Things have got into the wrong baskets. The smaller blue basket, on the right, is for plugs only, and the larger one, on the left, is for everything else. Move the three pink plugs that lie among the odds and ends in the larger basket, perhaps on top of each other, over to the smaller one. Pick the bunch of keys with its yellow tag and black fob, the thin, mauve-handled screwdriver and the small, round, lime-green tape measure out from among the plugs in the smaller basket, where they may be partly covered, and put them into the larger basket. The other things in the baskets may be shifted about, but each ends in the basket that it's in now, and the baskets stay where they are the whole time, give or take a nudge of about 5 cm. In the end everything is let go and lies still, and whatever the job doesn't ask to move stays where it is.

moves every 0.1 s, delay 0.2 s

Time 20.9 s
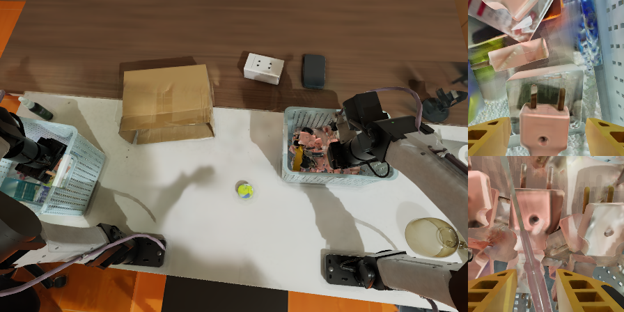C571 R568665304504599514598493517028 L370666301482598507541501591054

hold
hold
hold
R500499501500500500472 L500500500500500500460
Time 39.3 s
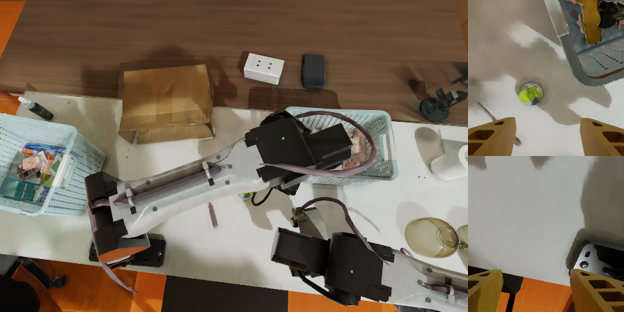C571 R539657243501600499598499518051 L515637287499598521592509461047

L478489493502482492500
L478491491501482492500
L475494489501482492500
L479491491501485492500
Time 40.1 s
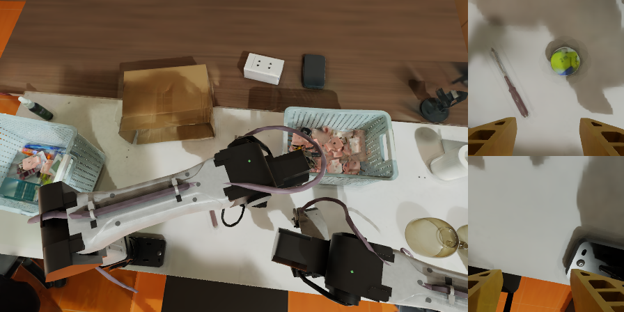C571 R540655242504600499598497519051 L497645278489598513599512491044

R493459516502498504500 L473501487499480492500
R495473514502498502500 L482496492501484491500
R498479522503492501500 L482498492501483491500
R502480530504486500500 L479501491500482491500
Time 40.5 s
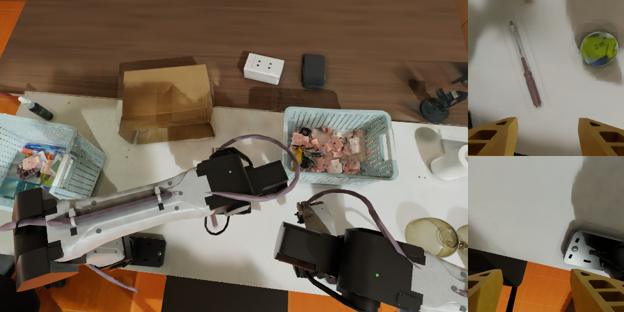C571 R538642245500600501598500519051 L487650273486599508599514506044

R505480538506480500500 L475508489500483492500
R506482541507475499500 L478513490501485491500
R508484541507472498500 L489517497502488490500
R509485541507471498500 L499518503503490490500
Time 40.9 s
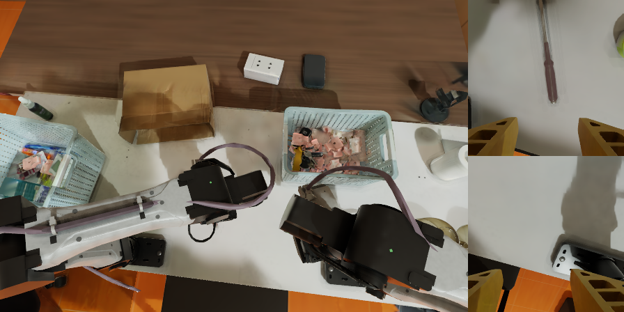C571 R541638255501600504596498529051 L479656268487599503598512518044

R510485540507470498500 L504508506503493491500
R510485540507469498500 L502498506503495493500
R509485540507469499500 L503493507504496494500
R507485542507469500500 L504492508504496494500
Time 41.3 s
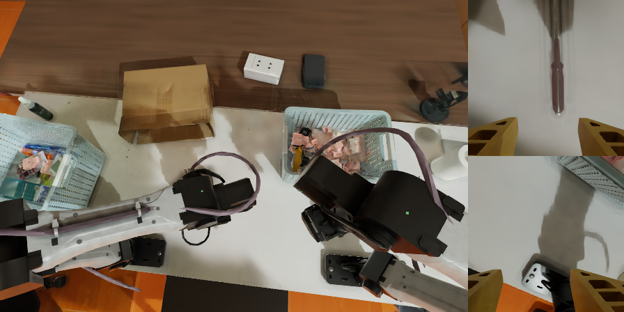C571 R546635267502600510586493551051 L478662267490599502597509523044

R506483543508469500500 L504491508504496494500
R505481545508469501500 L504491508504496494500
R501484531506476501500 L503492506504497494500
R500484531505476502496 L501493505503498496500
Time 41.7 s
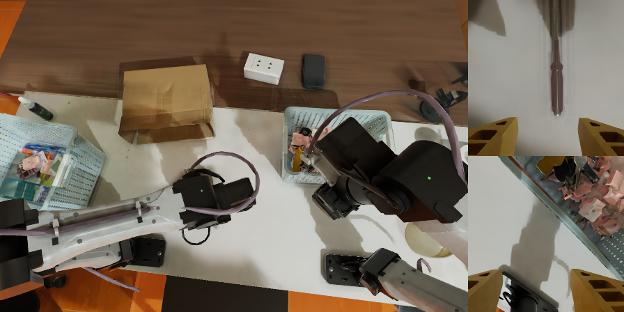C571 R550631280499599517571489570051 L479662267492600503597507525044

R500482535506476503500 L499497503
R499485530505481504500 L499499503
R499486531505479504500
R500486536506477505500
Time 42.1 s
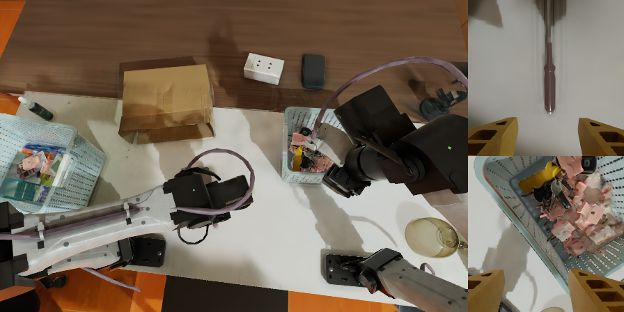C571 R553628290496598521556485581048 L479660268496600505596503526044

R498487531505481505500
R497492531505478505500
R497495536505476506500
R498509537503476506500
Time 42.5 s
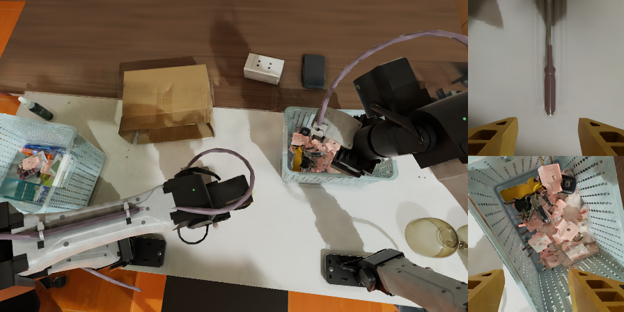C571 R554626298491597523542483589048 L479660269496600505596503527044

R497521530501476505500
R495520518500480505500
R494522512498484505500
R493522511499488505500
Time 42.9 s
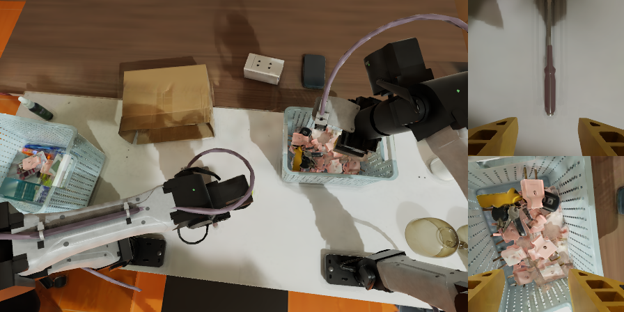C571 R556631309484596524525481595048 L479660269496600505596503527044

R493523511499491504500
R494519507498494504500
R494516505498496504500
R494514504499497504500
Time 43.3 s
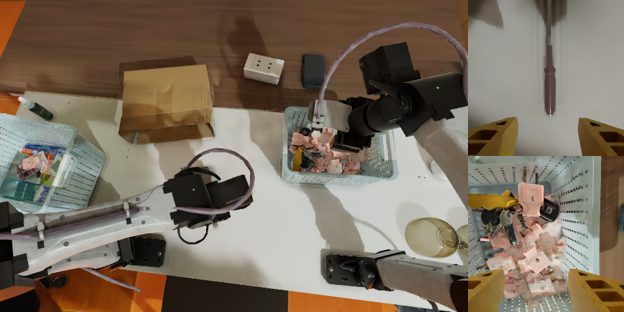C571 R555637312481596523516480597048 L479660269496600505596503527044

R495514503499498504500
R494513503498498504500
R494512503498498504500
R493512503499498504500
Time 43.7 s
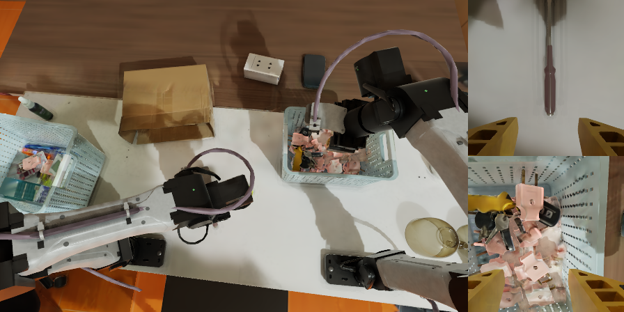C571 R554640313480595523515480597048 L479660269496600505596503527044

R493512502499498503500
R494509501498498503500
R496506501498499503500
R496505501498499503500
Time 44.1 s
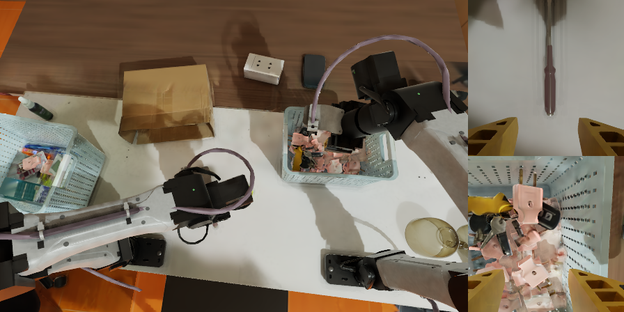C571 R554643314480595524515479597048 L479660269496600505596503527044

R496505501498499503500
R496505501498499503500
R496505501498499503500
R496504501499499503500
R497502500
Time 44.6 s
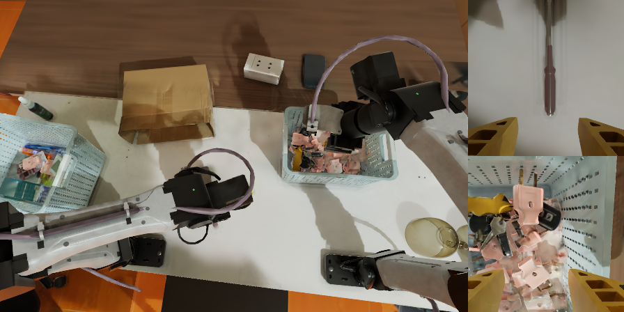C571 R553643314479595523515480597048 L479660269496600505596503527044

R498500500
R499500500
hold
hold
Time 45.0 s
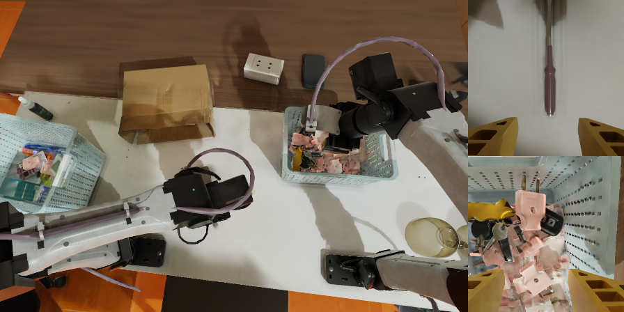C571 R552644314477595522514481597048 L479660269496600505596503527044

hold
R494508507497500501491 L501514499500500500494
R488515514495500502491 L501528498500501501494
R486523515492500502492 L498537497
R487519514494501503495 L493538495498500505500
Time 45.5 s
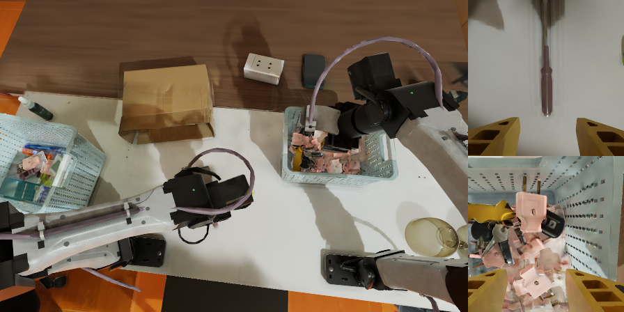C571 R551648315476596517514486598039 L481662269499600507596499527038

R488510511497501503500 L494529496498500504500
R490506507499501502500 L495522496499500503500
R491505504500501502500 L495518496
R493506502 L495516496
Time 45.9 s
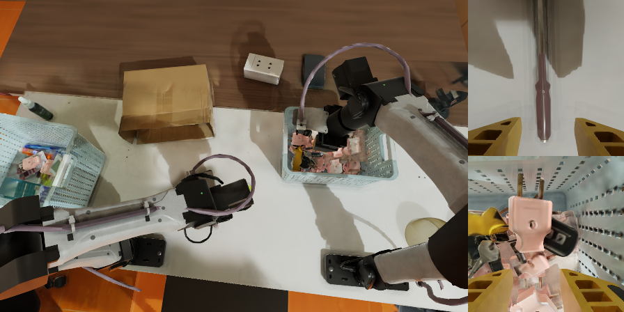C571 R549657317475596509514494599035 L481671269497600506596501527038

R495508498498502501500 L495515496499500503500
R496510495497502500500 L495514496
R496510495497502500500 L495513496
R496507496 L495511496
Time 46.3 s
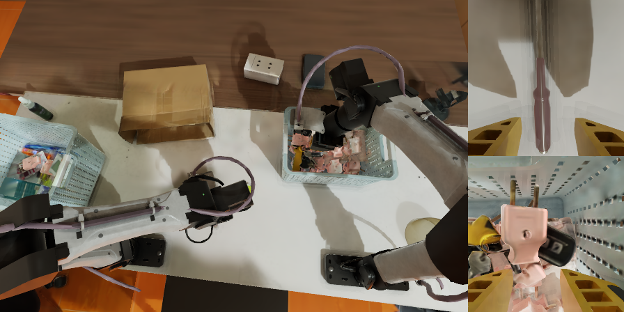C571 R548659318474596510514493599035 L480674269497600506596501527038

R496507497 L495512497
R496507499 L496513497
R495508498 L495513498499500502500
R496506498 L495511497
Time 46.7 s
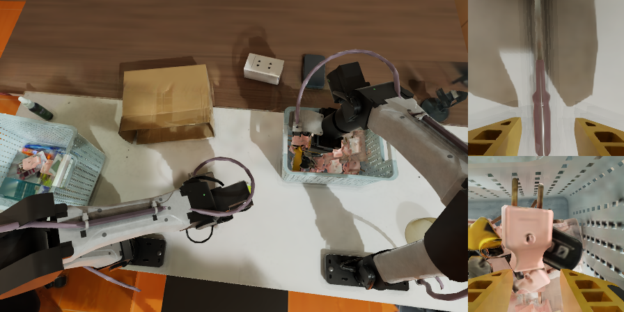C571 R548661317474596510514494599035 L481675269497600506596501527038

R496503498 L495509497
R497501498 L495508497
R497501499 L495508497
R497501499 L495508497
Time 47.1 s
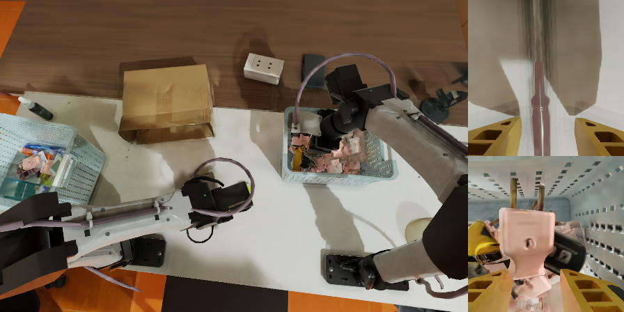C571 R548662317475596509514494599035 L481676269497600506596501527038

R497501498 L496506498
R498501499 L498504499
L499502499
hold
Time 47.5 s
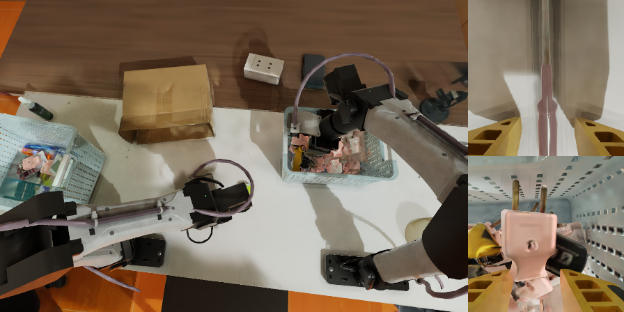C571 R547662317475596509515495599035 L479677269496600505596503527038

hold
R497500500 L499500499
R495500500 L499499499
R496500501
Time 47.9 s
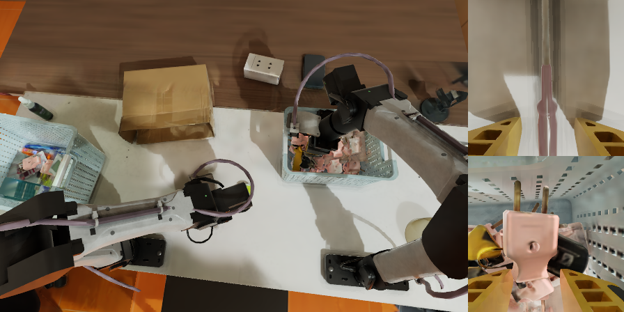C571 R547662317475596509516495599035 L479677269496600505596503527038

R497499501
hold
R499498502
R499499501
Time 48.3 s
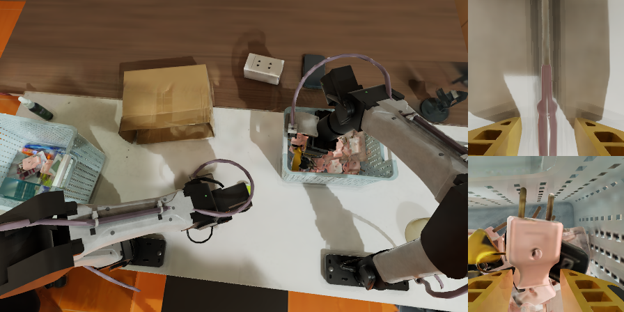C571 R546663317475596508515496599035 L479677269496600505596503527038

R499498502
R500499502
R500498502
R500498502
R500498502
R500498502
R500498502
R500498502
R500498502
R500498502
R500498501
hold
R500499500500499500465 L501499500500500499462
R500499500500500500465 L501499500500500499462
R500500500500500500477 L501500500500500500487
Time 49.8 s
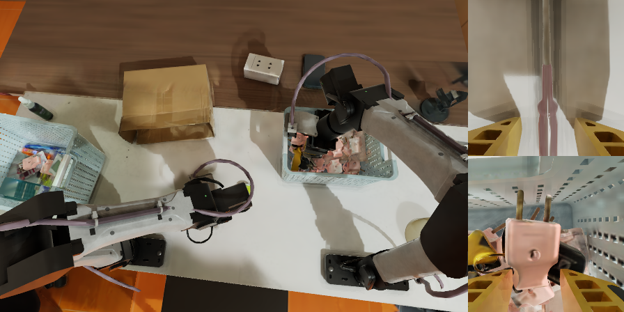C571 R546662317475596509516495599024 L479677269496600505596503527013

R500500500500500500477 L501499500500500500489
R500500500500500500477 L501499501500500500489
L502499501500500499489
L502499501
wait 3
R505480504503500500490 L509476501501501497490
R509460509506501501490 L516452502502501494490
R515460507507500501490 L520440504504501492490
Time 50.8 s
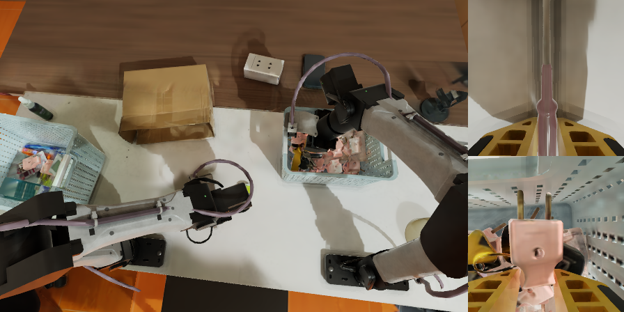C571 R546662317475596508515496599024 L478677268494600504596505527012

R520468501506499501490 L520442505504500491490
R523477494503498500490 L511450501503500495490
R516484495502498500490 L508466501502500497490
R518491491501497500490 L507465501502500497490
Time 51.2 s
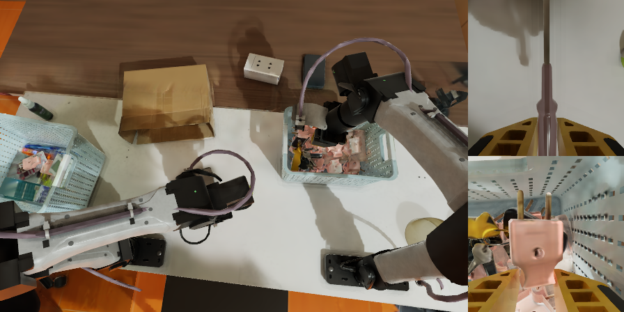C571 R551653317475596509516495599024 L481659269498600505596500527012

R522496486500497499490 L503460500
R526499481498497499490 L503455500502500497490
R527502478497497498490 L500453501502500497490
R528502478497496498490 L494455502
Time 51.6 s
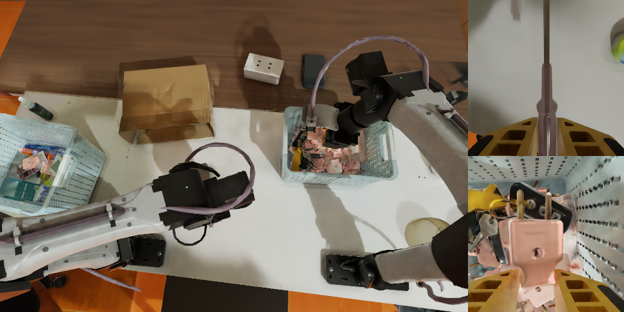C571 R557652315476597507515496599024 L480648268497600505596502527012

R526501480498496499490 L492459503502501498490
R530500480498495498490 L487463505502502498490
R533501477497495498490 L481466507502503498490
R532510478496495498490 L476469509503505496490
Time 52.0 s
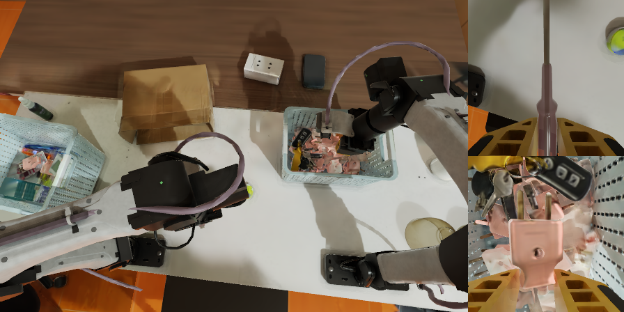C571 R565653310477597503513500599024 L475635267495600504596503527012

R529519480497495497490 L474470510504506493490
R519525483497495498490 L470474511506508491490
R512527487498496498490 L468478511507509490490
R506523491498497498490 L464485510508510491490
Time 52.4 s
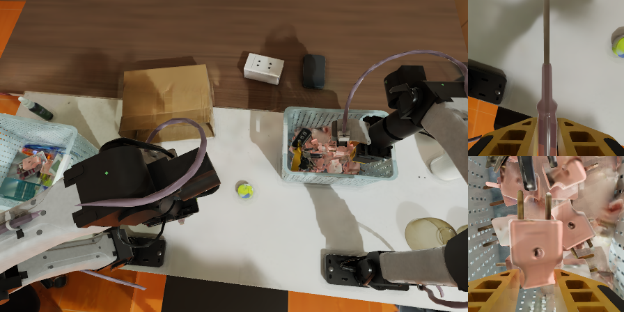C571 R573657305478598498510505599024 L465626269500600507597498526012

R503521490498497498490 L461493508508511495490
R503516491497498499490 L460498507508512498490
R503512490497499499490 L461499507509512500490
R503509491497499499514 L461499508510513503490
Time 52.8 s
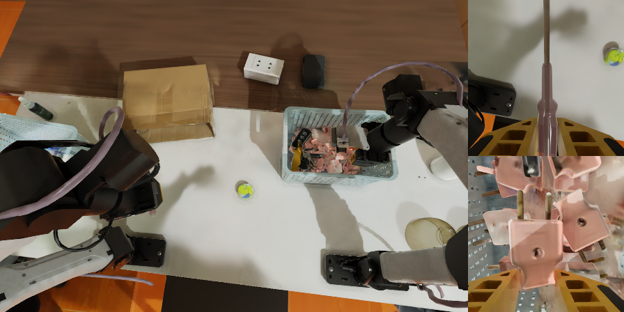C571 R574661305478598499508503600024 L452621272512598516596484522012

R503508491497499499514 L461499508510513505490
R503508492498499499512 L460499508509514508490
R503508492 L461499507509515510490
R502492497500499499500 L467500506506516511490
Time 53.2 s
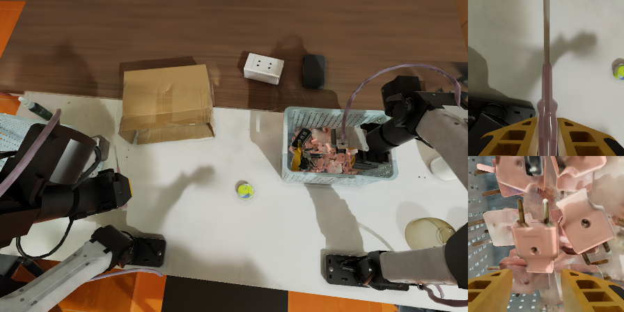C571 R574662305478598498508504600037 L437620275511595529597483518012

R500474504503500498500 L472501505503516511490
R499460511507500499500 L475500505502515511490
R499463516509500499500 L485500504501513508490
R493462513508498501500 L480499505499513509490
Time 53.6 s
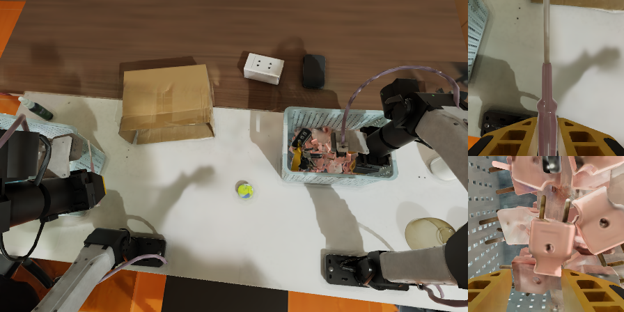C571 R574659303479598495507507600037 L426619277503594534599492512012

R486461508506495502500 L471498507498511510490
R473467512506493504491 L462497510496511510490
R464474516507491506491 L461495511495514510490
R459489510503493506492 L461492512495515508490
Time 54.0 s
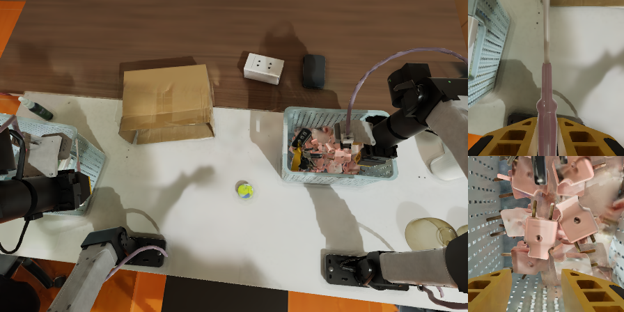C571 R572650306479598498503502600033 L416620278496595531600501509012

R458501504498495506500 L461491512495516507490
R471504502497499504500 L460492512495515505490
R484500503499502503500 L460493512495515504490
R492495505501503503500 L459496511495514502490
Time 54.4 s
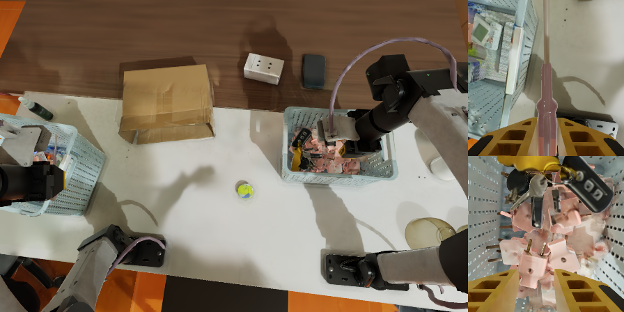C571 R560650307476597495493503600026 L403619281493597524600507502012

R494494504501502503500 L459498511495513501490
R494494504501502503500 L460503511495512499490
R494494504501502502500 L462507512495511497490
R495495504 L464514512494510494490
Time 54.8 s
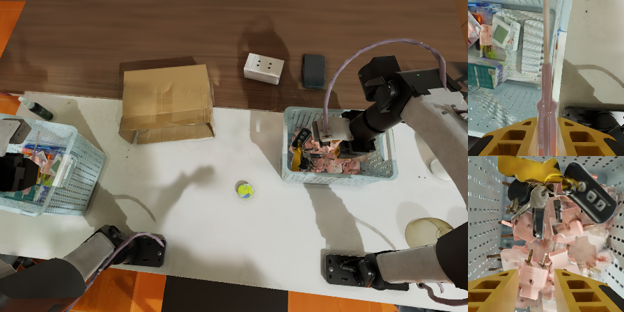C571 R559650307475597495494504600026 L390620283496599516600505493012

R496496503 L466519513493509492490
R498498502 L473527511494507491490
L480534508495505491490
L487524506498503495490
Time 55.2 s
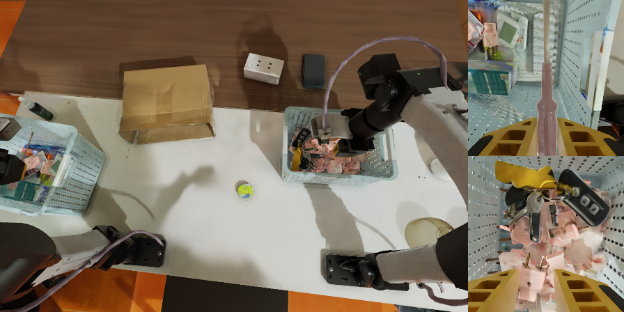C571 R558649308474596497496502600026 L379627286507600505599494486012

L494528504499503497490
L496534505
L499541504
L502542503
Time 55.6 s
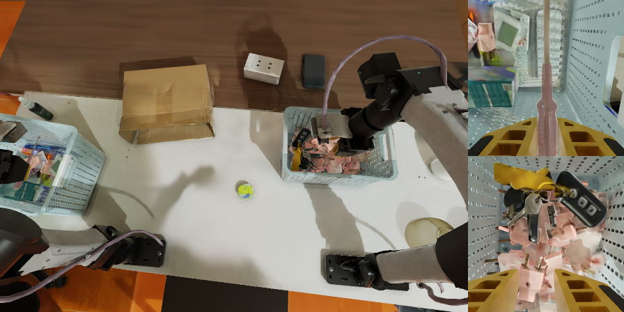C571 R558649308473596497496502600026 L376637288509600504598492484012

L504542503
L505543503
L507543503
L508543503499501497490
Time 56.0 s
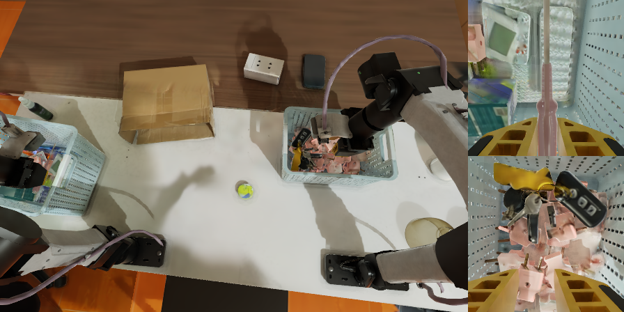C571 R558649308473596497496502600026 L376651288509600504598492484012

L507538503499501497490
L506535503499500497490
L505528502499500497490
L505522501499499497490
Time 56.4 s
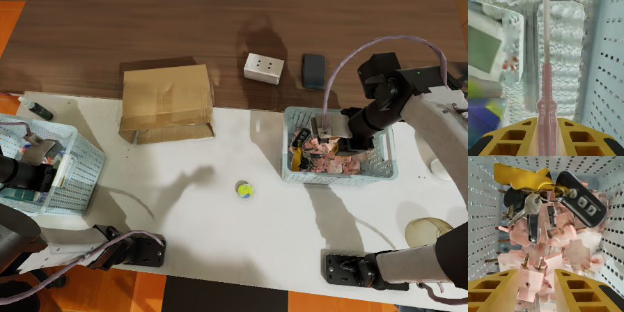C571 R558649308473596497496502600026 L377663288508600504598492483012

L504515502
L503510503
L502507503500500498514
L502506503500500498514
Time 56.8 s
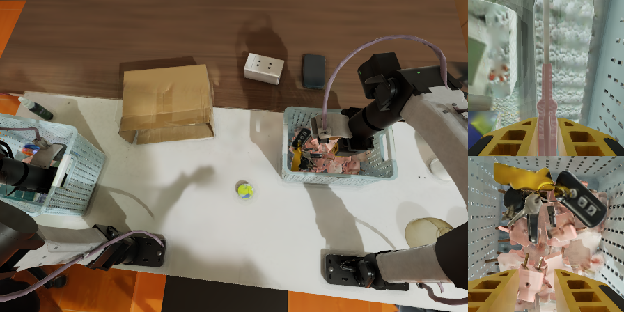C571 R558649308473596497496502600026 L377667288509600503598491484012

L503506503500500498511
L502506503
L503505502
L502503501
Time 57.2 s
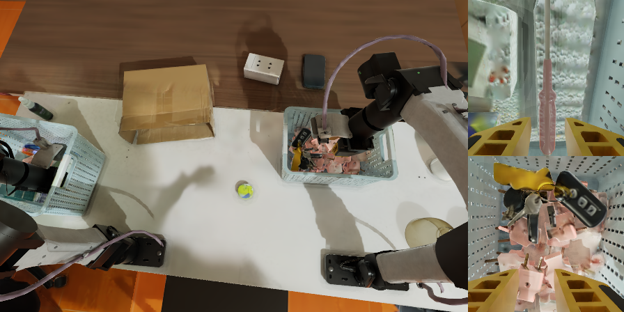C571 R558649308473596497496502600026 L377667288510599503598491484024

L501502501
hold
L496486502501500501500
L491471503503500503500
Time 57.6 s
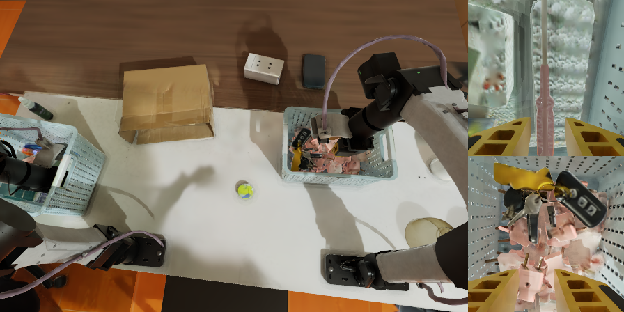C571 R558649308473596497496502600026 L378668289511599503598490484024

L485458507505500505500
L483461509506500507500
L480458507507499508500
L480457502507499506500
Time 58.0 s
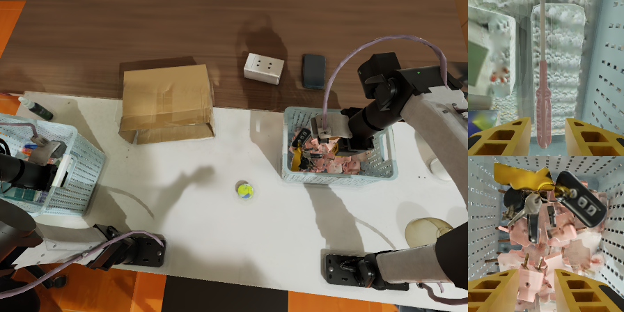C571 R558649308473596497496502600026 L376662290511599504598490484024

L472458503509499506500
L466462506512499507500
L463468507512500507500
L463473506512500505500
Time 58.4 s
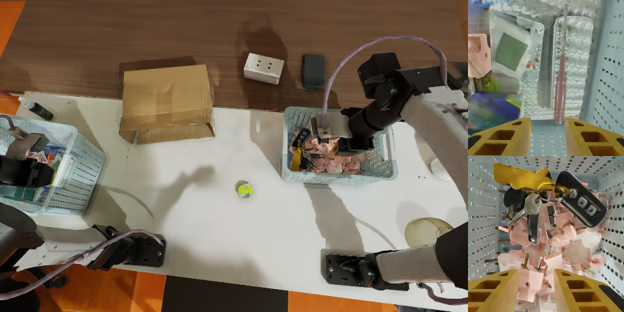C571 R558649308473596497496502600026 L370652291507599511599495487024

L463481507511501504500
L465487507510501504500
L474490506508502503500
L483497506506502503505
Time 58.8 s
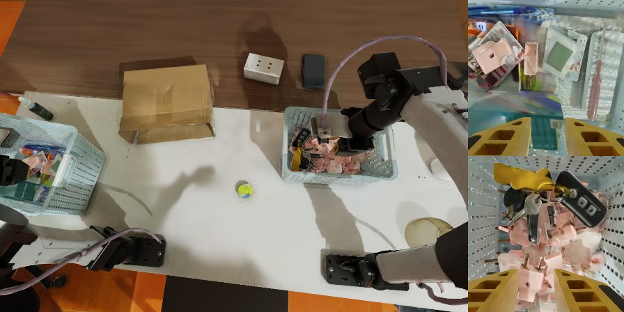C571 R558649308473596497496502600026 L359647292503598521599499489024

L489502505504502502505
L493505503502501501500
L497508501
L499509500
